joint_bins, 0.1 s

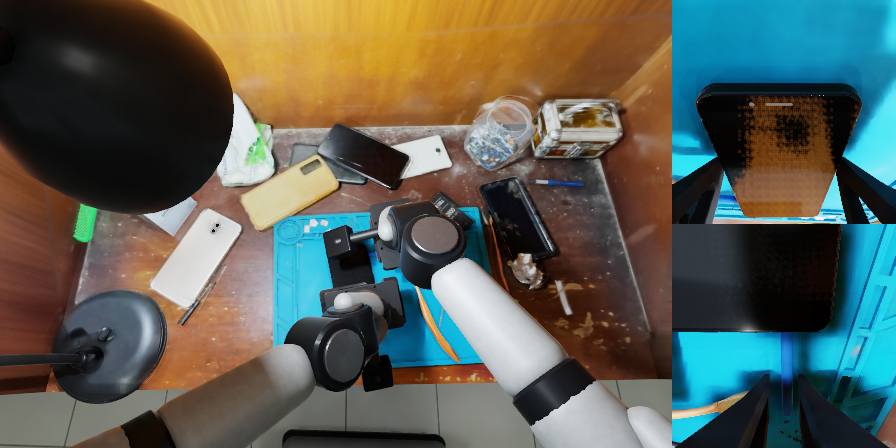R joints -47 -9 -45 -38 -45 18 -73, 566 -13 21, 0 -1 -100, 98 20 0, 17. L joints -60 24 -85 -80 -53 -8 -54, 482 43 23, 33 6 -94, -20 98 0, 69. Camera 373 69 635, 37 2 -93, 2 -100 -1

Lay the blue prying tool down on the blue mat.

128 126 132 130 125 127 127 38 128 128 128 128 128 128 128 141
